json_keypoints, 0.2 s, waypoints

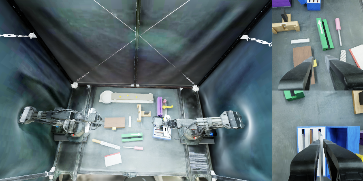R 7 -190 161, 6 44 -90, 99 -13 0, 4. L -4 209 302, -2 -76 -65, -100 4 -1, 18. Camera -218 -1 1239, 44 -1 -90, 2 -100 2
{"right": {"points": [0.3, -241.8, 268.5, -4.4, -188.0, 160.7, 19.2, -191.2, 160.7]}, "left": {"points": [-1.3, 300.7, 379.4, -22.5, 210.1, 301.3, 15.3, 208.7, 301.9]}}

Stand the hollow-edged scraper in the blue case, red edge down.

{"right": {"points": [1.1, -240.1, 252.1, -3.0, -189.4, 142.9, 16.9, -191.9, 142.8]}, "left": {"points": [-1.5, 300.9, 379.5, -22.8, 210.3, 301.3, 15.4, 208.9, 301.9]}}
